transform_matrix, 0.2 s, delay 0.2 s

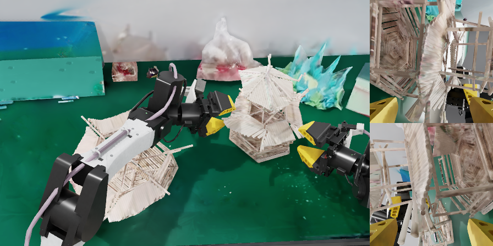R 457 -267 118, 66 71 -24, -19 -15 -97, 65. L 521 -76 133, 23 -91 -36, 5 -35 93, 65. Camera 0 -5 858, 57 4 -82, 2 -100 -3
right matrix: 0.725 -0.194 0.661 0.457 -0.688 -0.147 0.711 -0.267 -0.041 -0.970 -0.240 0.118; gripper: 0.065
left matrix: 0.971 0.055 0.231 0.521 0.235 -0.352 -0.906 -0.076 0.032 0.934 -0.355 0.133; gripper: 0.065

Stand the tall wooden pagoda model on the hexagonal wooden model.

right matrix: 0.707 -0.170 0.687 0.475 -0.707 -0.159 0.689 -0.266 -0.008 -0.973 -0.233 0.127; gripper: 0.059
left matrix: 0.972 0.091 0.217 0.518 0.235 -0.339 -0.911 -0.084 -0.009 0.937 -0.350 0.113; gripper: 0.060
